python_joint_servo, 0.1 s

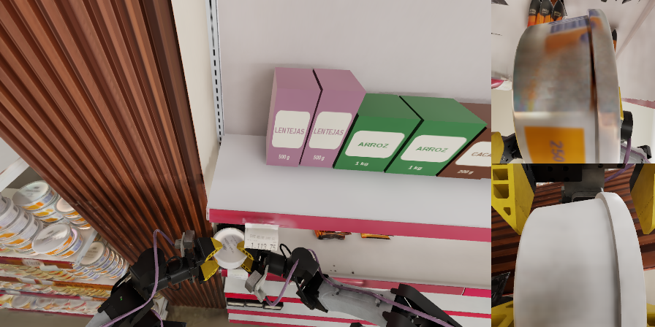R joints 52 82 28 56 -25 -79, 196 44 219, 24 97 3, 17 -7 98, 48. L joints -32 28 23 -5 28 -90, 173 110 235, 49 -86 -17, 16 -10 98, 94. Camera -56 29 852, 71 3 -71, 6 -100 3
right.servo_j([0.904, 1.436, 0.483, 0.983, -0.430, -1.382])
right.gripper.move(0.048)
left.servo_j([-0.558, 0.493, 0.398, -0.093, 0.486, -1.567])
left.gripper.move(0.094)

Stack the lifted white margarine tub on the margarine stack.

right.gripper.move(0.005)
left.servo_j([-0.577, 0.513, 0.367, -0.033, 0.444, -1.594])
